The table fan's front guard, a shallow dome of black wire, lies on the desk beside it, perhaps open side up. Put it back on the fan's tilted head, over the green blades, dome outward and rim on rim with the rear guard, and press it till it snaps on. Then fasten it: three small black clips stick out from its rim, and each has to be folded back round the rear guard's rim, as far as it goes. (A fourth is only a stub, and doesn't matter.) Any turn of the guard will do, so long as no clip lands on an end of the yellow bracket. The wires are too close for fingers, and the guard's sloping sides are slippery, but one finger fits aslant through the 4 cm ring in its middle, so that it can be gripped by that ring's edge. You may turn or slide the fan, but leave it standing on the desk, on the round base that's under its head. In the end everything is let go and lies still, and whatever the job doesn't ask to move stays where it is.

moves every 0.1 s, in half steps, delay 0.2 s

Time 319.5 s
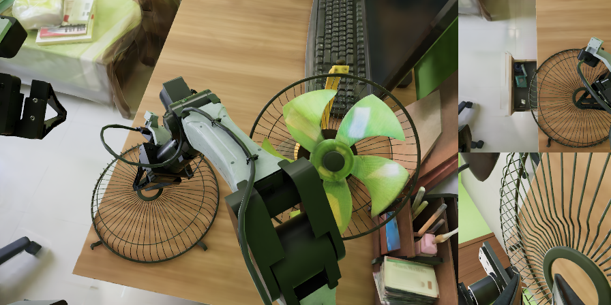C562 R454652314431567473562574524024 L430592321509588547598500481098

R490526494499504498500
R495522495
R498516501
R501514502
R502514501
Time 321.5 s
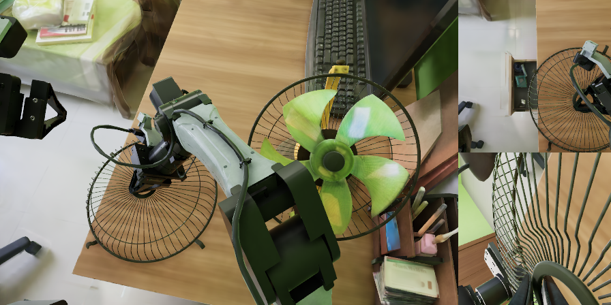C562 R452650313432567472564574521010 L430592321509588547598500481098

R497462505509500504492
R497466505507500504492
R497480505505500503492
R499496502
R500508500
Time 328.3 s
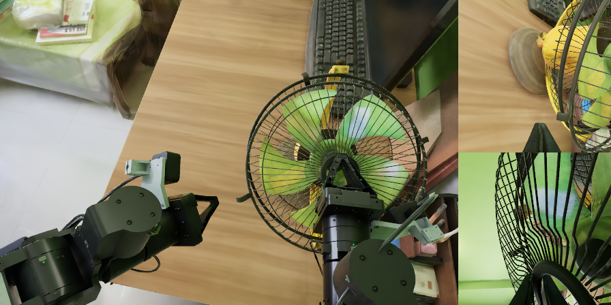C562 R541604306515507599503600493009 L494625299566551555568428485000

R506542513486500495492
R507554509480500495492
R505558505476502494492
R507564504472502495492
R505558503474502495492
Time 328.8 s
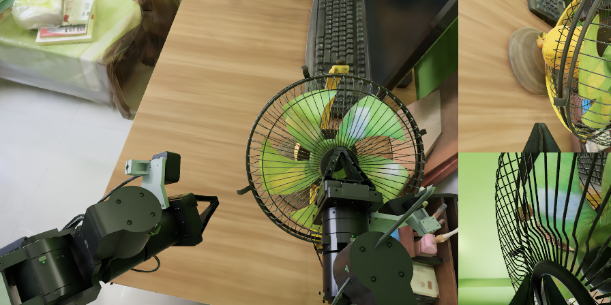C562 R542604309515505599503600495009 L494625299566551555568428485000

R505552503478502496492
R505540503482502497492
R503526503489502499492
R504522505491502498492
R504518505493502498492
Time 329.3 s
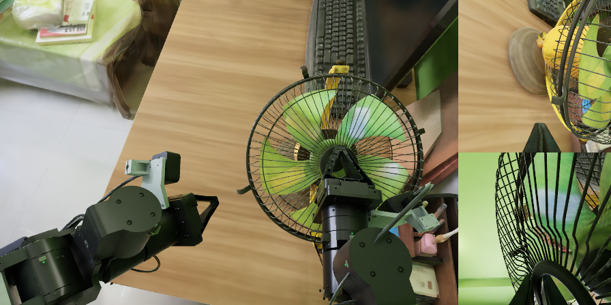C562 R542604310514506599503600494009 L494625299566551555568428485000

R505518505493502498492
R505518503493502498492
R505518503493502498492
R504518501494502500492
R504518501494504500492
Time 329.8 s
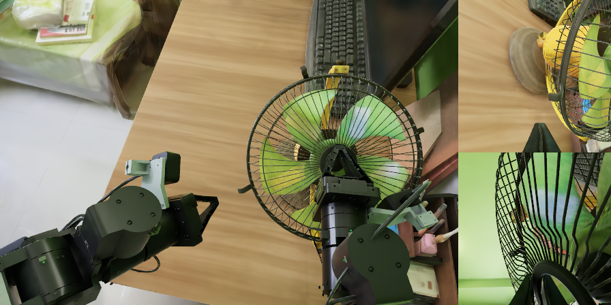C562 R542605310515506599504600493009 L494626299566552555568429485000

R504518501494502500492
R502516501494502500492
R502516499494502502492
R502514499494502502492
R502514499
R502512499
R502512499
R502510499
R502510499
R502510499
R502510499
R502510499
R502510499
R502510499
R502510499
R502510499
R502508499
R502508499
R502508499
R502506499
R502506499
R502506499
R502506499
R502506499
R502506499
R502506499
R502504499
R502506499
R502506499
R500502500 L519494509501498498500
R500500500500500500492 L538488517505496496500
L555484520505496495500
L567468525508496490500
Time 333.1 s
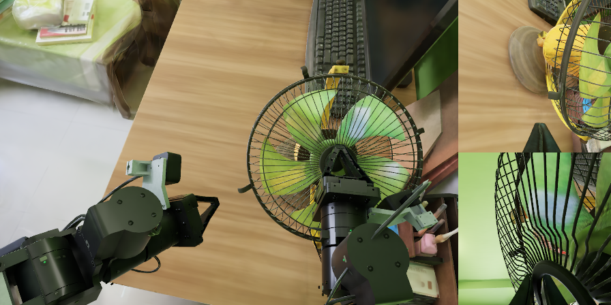C562 R542605310515507599503600493009 L494626299566552554569429485000

L560464529509496487500
L550468532508496485500
L530486533507496488500
L515496533508494490500
L509504533506496492500
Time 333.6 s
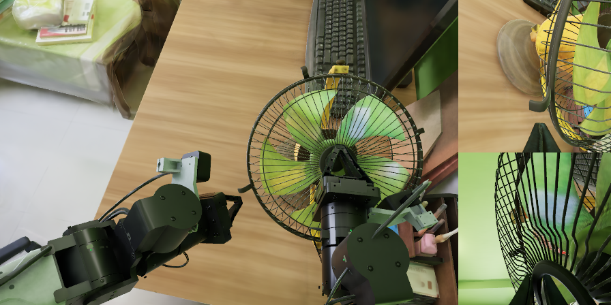C562 R542605310515507599503600493009 L504629301566553553570430483000

L503516532503496495500
L507520531502494499500
L512514530
L519504524
L521494523
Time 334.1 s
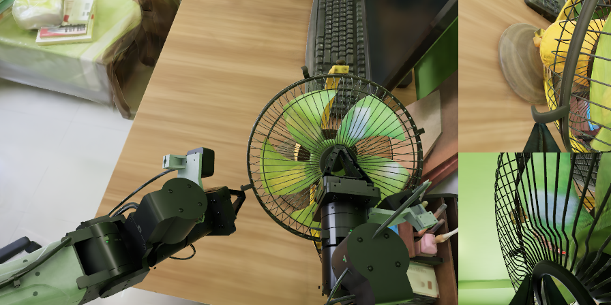C562 R542605310515507599503600493009 L506633304566553554569430485000

R500502500 L523486523505498496500
R500504500498500499492 L527478524505498495500
R499500498498500499514 L525472522507498494500
R499496498 L522470519507498494500
R503504495493502498513 L511472516506498492500
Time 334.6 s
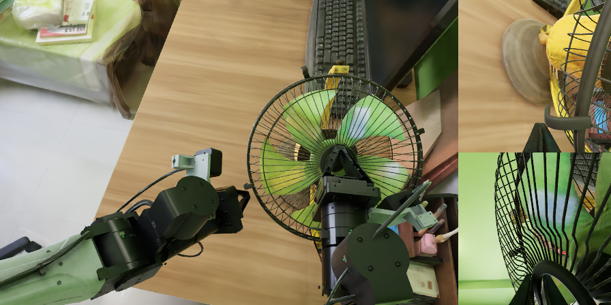C562 R542605310515507599503600493010 L508636306564555553571431486000

R507522494487504497500 L504474514506498492500
R496528472482500497500 L497480511507498494500
R484536450480496495500 L491486507505500496500
R473542431477482492500 L470510481502514508500
R465544425474472488500 L450536456498530521500
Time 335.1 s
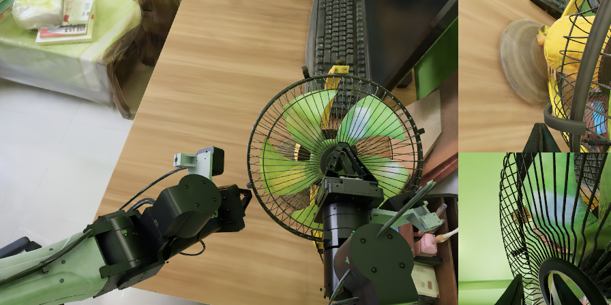C562 R542605308515510598503599490022 L508635306565554553570430485000

R469536425475464486495 L432514465502542531500
R474530428474460482494 L425482485508552535500
R484512434481458482493 L455424525517558533500
R486492440486456481500 L494380545525568532500
R490480447490458478495 L533362553529578531500
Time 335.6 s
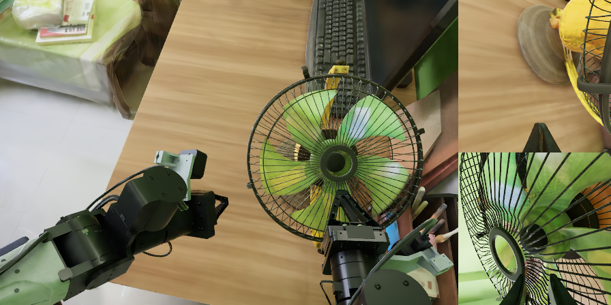C562 R543614293509527596508596472017 L497635304565562544575440472000

R489470453495458474500 L545378552530582533500
R494462462502458470500 L553406550530584535500
R500452471509460466500 L557418551532584535500
R508448485514464461500 L574426558539582529500
R514448496517464456500 L584430566541578522500
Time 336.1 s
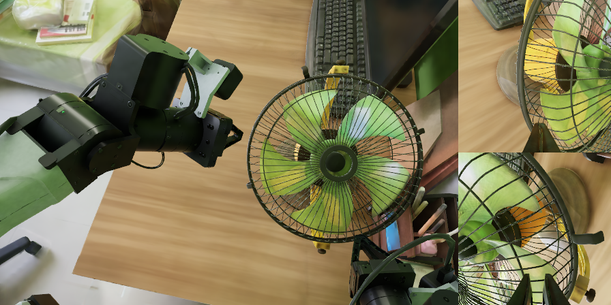C562 R552625280508551586514585449011 L506605321570564530563463432000

R519456509523470456490 L589456567541568514500
R525458516527476455490 L588478565538560508500
R505474526534474458500 L568506544526546505500
R485488529537470461500 L554516531519534503500
R484466533537472461500 L527518507509522502500
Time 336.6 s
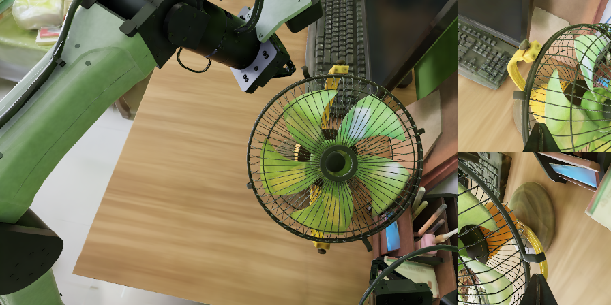C562 R558634274510558581520579442000 L527591340575563519529495404000

R494434537537474463500 L514506498504514501500
R502414539536478463500 L509500493499510498500
R506414538536480465500 L507498496499508498500
R506416536534482466500 L510504497498506499500
R506418536534482466500 L508508500
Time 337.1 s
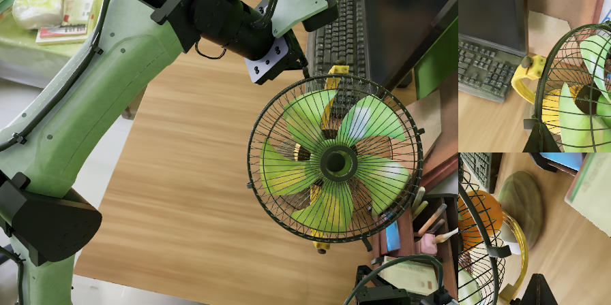C562 R556640274508556583524579444000 L529592341575564517521500402000

R507422531531484469500 L506510500
R509430526528488474500 L504504499
R512442522523492477500
R512458515516496483500 L500494500
R511474509511500489500
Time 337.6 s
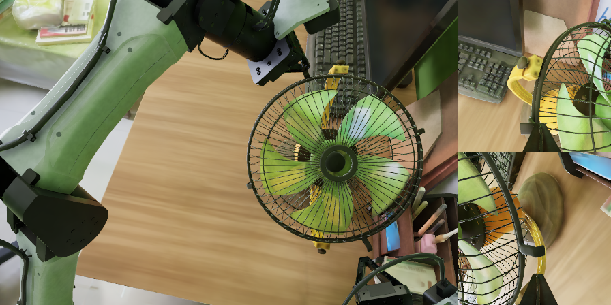C562 R555634276505548588534582454000 L530594341576564514519498402000

R508484506506502492500
R507492504503502495500
R506498500
R506502498
R504504499
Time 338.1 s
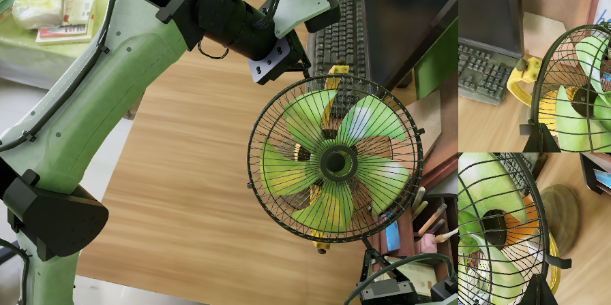C562 R556629278506541591541582460000 L530593341576564514519498402000

R502506499
R502506499
R504506499
R502504499
hold
hold
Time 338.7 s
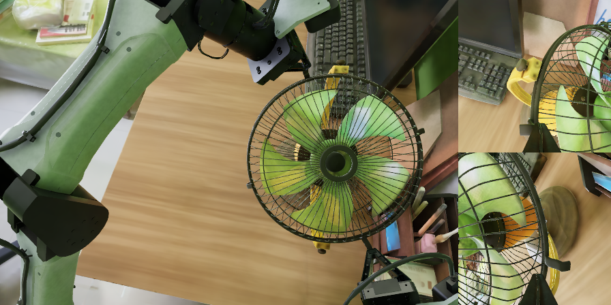C562 R556629278507542591541582459000 L530593341576564514519498402000

hold
hold
R498508507504500501500
R498516515506500498500
R501524518506500498500
R506532515
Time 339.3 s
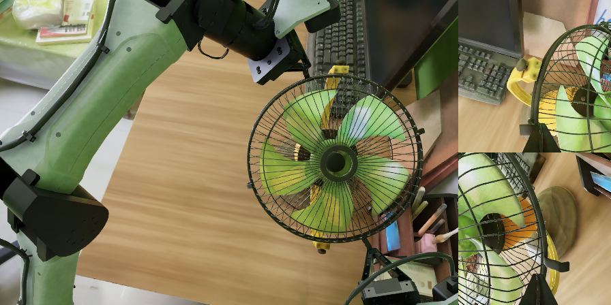C562 R556629279507541591541582460000 L530593341576564514519498402000

R513532511 L504496505503498497500
R513530511 L507490511507498496500
R511530511 L505510509504498499500
R509530512500502500500 L504528507499500502500
R508528514 L500534516499498502500
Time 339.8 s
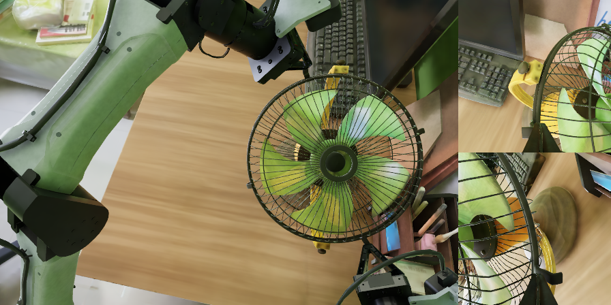C562 R557634281508540591540583461000 L531593342577562515519500402000

R508528514498506501500 L502522529
R504522515 L504522536504498499500
R501516518 L504528538
R499512519501502502500 L503538534502498499500
R496508522 L504544524
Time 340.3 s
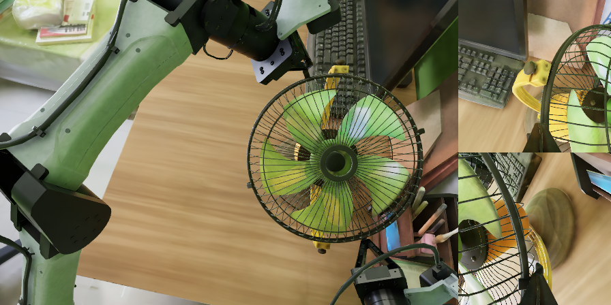C562 R558636284509541591540582459000 L532595344577562515519500402000

R487504522502496501500 L508548506
R482496524506492498500 L508542492
R484490519508492498500 L505528482497500503500
R490486517512492497500 L503510474499500502500
R489484513512490497500 L502490470
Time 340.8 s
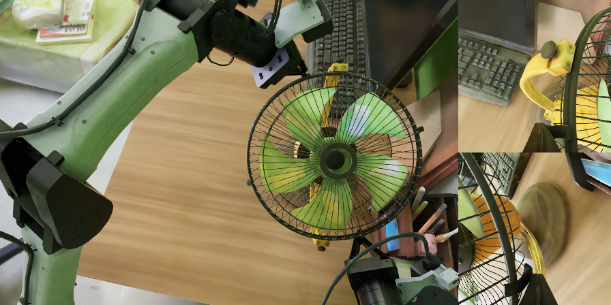C562 R556640286509546588537581454000 L532605348576564516521499402000

R485486512512488497500 L499484467498504499500
R488488508512488497500 L498480471
R490490503512488497500 L497480474494504500500
R486498495510486499500 L493478475492506502500
R481504491508482500500 L489476476490508503500
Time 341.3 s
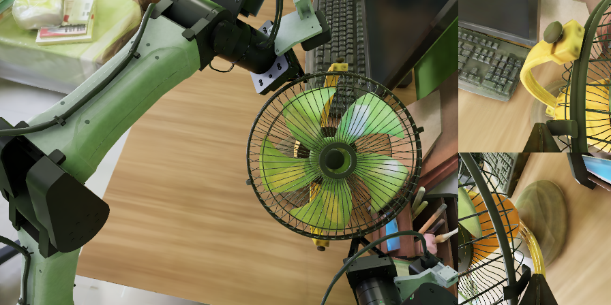C562 R556640286508546588537581454000 L532608349574565517522500402000

R478514481502482501500 L484470488494508500500
R474522472497480505500 L475476501496508499500
R473512462497482505514 L453486511494506502500
R471496456497484505507 L434486522494502502500
R471472456501484502510 L432488525496498501500
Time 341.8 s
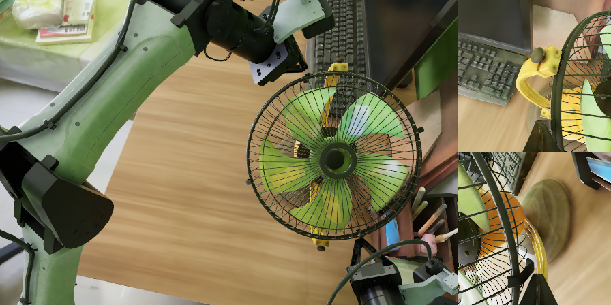C562 R556639284505543590539582458002 L530599347576563514518500402000

R472452458504484499500 L441488520
R484452463503492497511 L469496507
R493456467504498499507 L486496495
R488478480 L497506490
R481496491501492504500 L498510492
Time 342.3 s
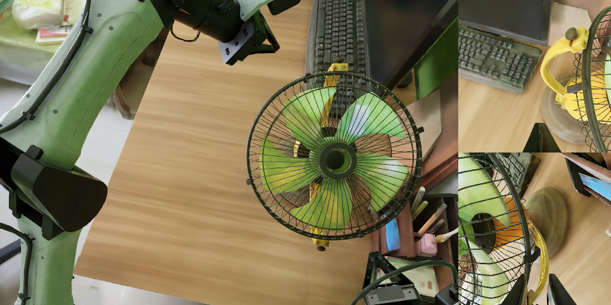C562 R559629275510541590540581458020 L519595353576563517521501402000

R473508499500488506500 L498510494
R477508500502488506500 L499508496
R481506499501490504500 L499506498
R484504500501492504500 L499504498
R487504499501494504500
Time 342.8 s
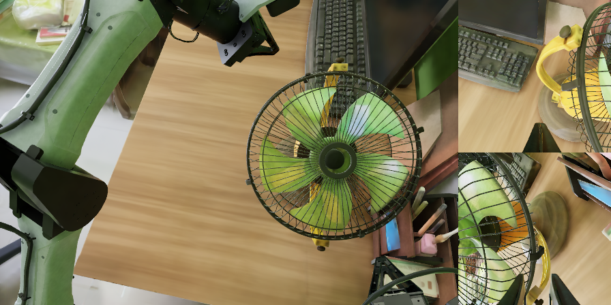C562 R559628274510542590540582458020 L519596352576564515519500402000

R492504500
R496502501
hold
hold
hold
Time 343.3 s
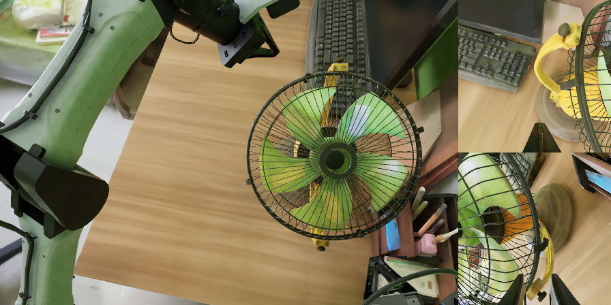C562 R557628274506541591540582460020 L519597352576564514519499402000

hold
hold
hold
hold
hold
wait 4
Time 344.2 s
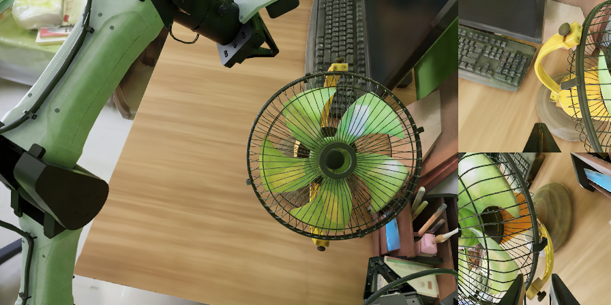C562 R557629274506541591539583460020 L519597352576564514519499402000

L494492502491476488500
L488484503481456476500
L468488474467438470500
L456472460468430465500
L448480448464426460500
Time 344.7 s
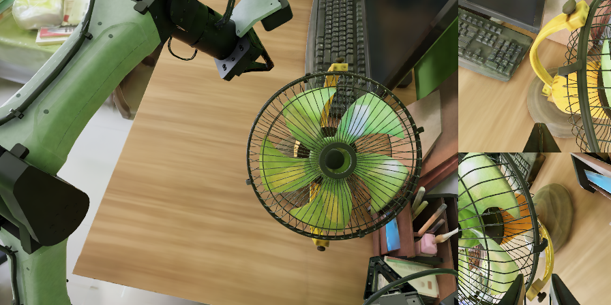C562 R557628274506541591540583460020 L516604348575564515532484407000

L451490449464422458500
L458508451464420452500
L462520452465418447500
L469532440470420444500
L476534434476424442500
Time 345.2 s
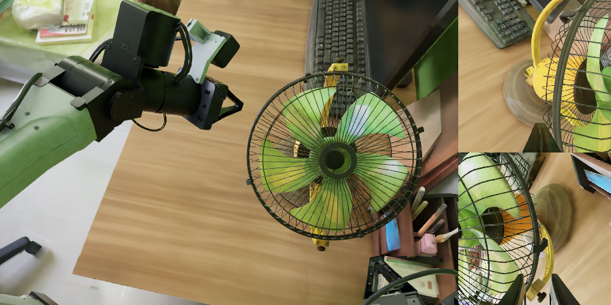C562 R557628274506541591540583460020 L502612330576557532562451439000

L487540429481434447500
L496542433487444452500
L507532448492460463500
L508524461495472472500
L507494494500478479500
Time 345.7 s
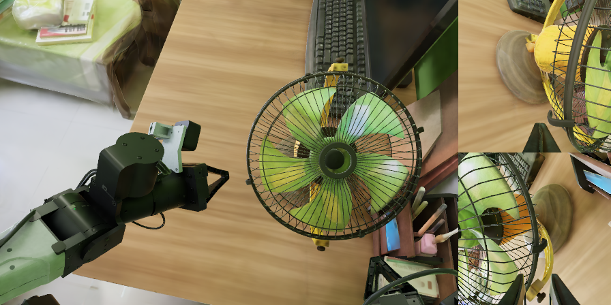C562 R557628274506541591540583460020 L499629309575549544564430468000

L503478512504482484500
L501470520507484488500
L500476516506488492500
L499480513507490494500
L499484511505492495500
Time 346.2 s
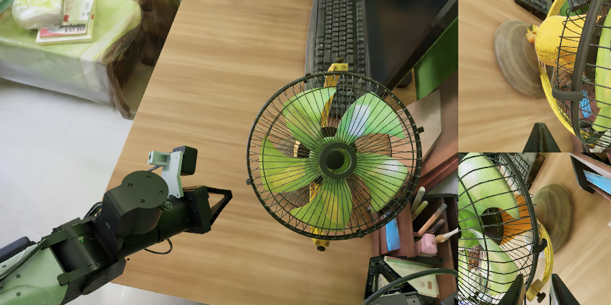C562 R557628274506541591540583460020 L499632305575545549561424476000

L500486508505494496500
L499492504
hold
hold
hold
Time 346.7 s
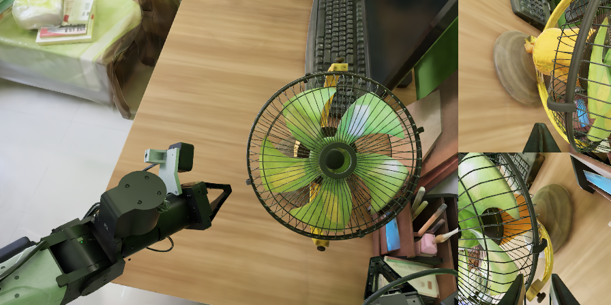C562 R557628274506541591540583460020 L499630307574542553560424476000

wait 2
L518470499512514476500
L537438498525526454500
L532468502521526457500
L519504509514520467500
L515516510507514479500
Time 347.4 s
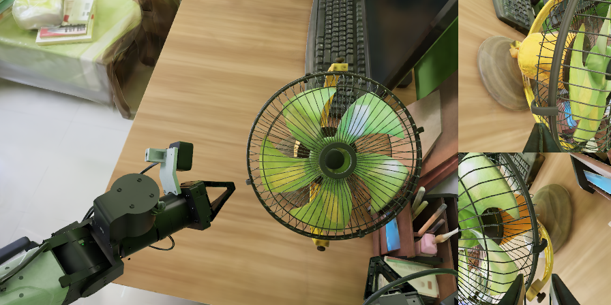C562 R557628274506541591540583460020 L502627307582529550548419468000

L517510510505512486500
L525490508505510488500
L525488508504506491500
L524490510503504495500
L526488512503504495500
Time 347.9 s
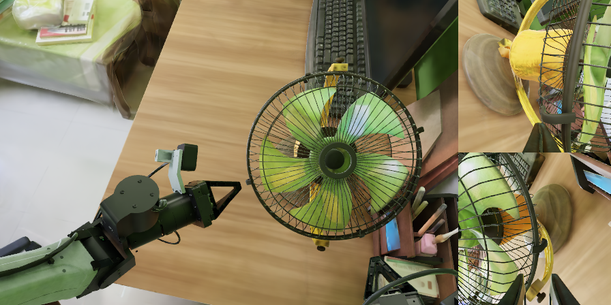C562 R557628274506541591540583460020 L504633309585523547542416465000

L526488512503504495500
L525494510
L518496505
L514496505500504500500
L504494499
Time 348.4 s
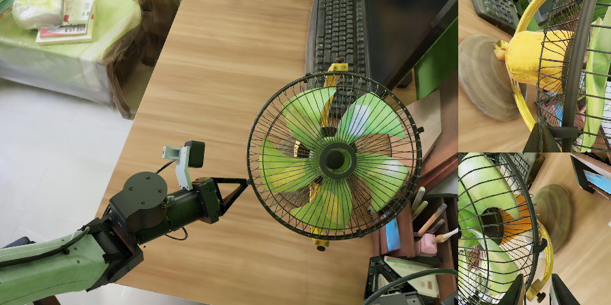C562 R557628274506541591540583460020 L507633310586522546541416465000

L497496497498504501500
L484500488497504503500
L471504479495506504500
L457504470495506504514
L444508470495504505509
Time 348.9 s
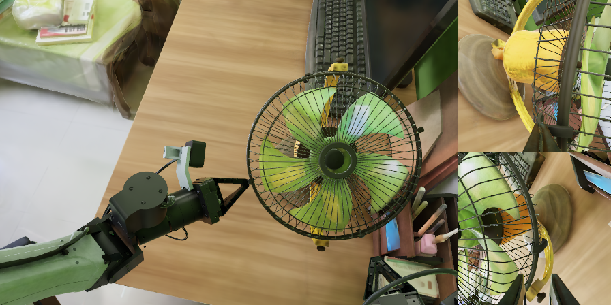C562 R557628274506541591540583460020 L506631309587521545539416464000

L449502473497502505521
L456498477501502502513
L473508485499504504508
L485520490496504507500
L496524493496504507500
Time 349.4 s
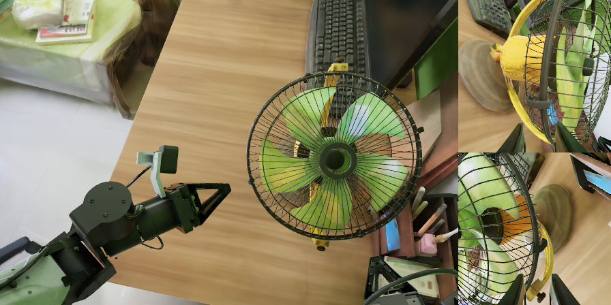C562 R557628274506541591540583460020 L497626305587517547537415462023

L498522494496504507500
L498518494497504505500
L498518494497504505500
L499516496497504505500
L498512499
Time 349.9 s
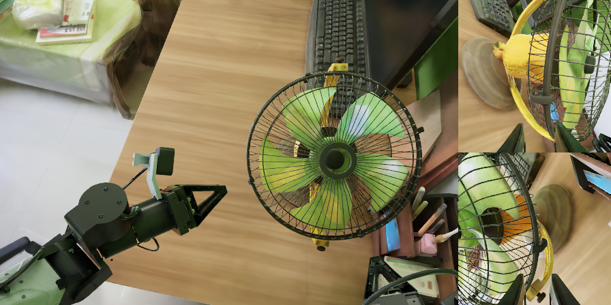C562 R557628274506541591540583460020 L496627305587519546538415463023

L498508501
hold
hold
hold
hold
